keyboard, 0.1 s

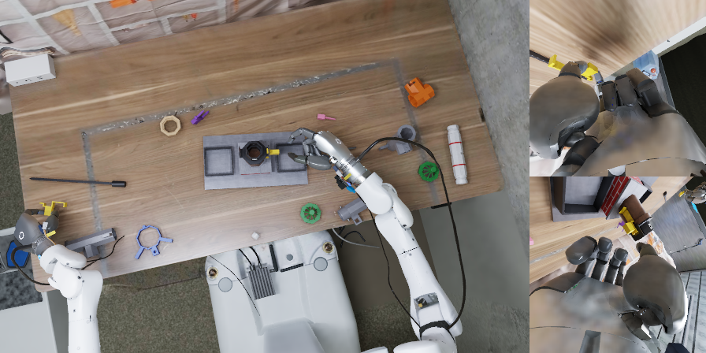R 73 1233 286, -92 40 0, -1 -2 -100, 25, tips -47 -141 238, -45 -175 237, -11 -127 172, 11 -127 167, 23 -134 139. L -643 1334 112, 0 96 27, -100 0 3, 17, tips -68 151 218, -69 179 220, -32 148 127, -13 151 125, 2 166 111. Camera 1384, 0 99 16, 100 0 0

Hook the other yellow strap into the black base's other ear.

R> z2 L> d1 r5 w5 e1 j3 x17
